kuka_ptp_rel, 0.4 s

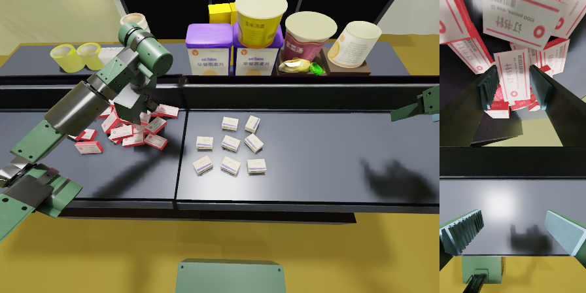R joints 165 -59 -110 -91 49 132 25, 624 -407 191, 37 0 -93, -1 -100 0, 86. L joints -152 -87 142 -62 -29 116 65, 724 321 51, 2 35 -94, -98 21 6, 41. Torso joints 572. Base. Head 14 41. Camera 365 34 520, 46 3 -89, 2 -100 -2

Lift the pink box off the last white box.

L: PTP_REL {A1 -2.28, A2 0.00, A3 -0.45, A4 0.01, A5 -0.81, A6 2.27, A7 0.50}
L: GRIP(35.2)
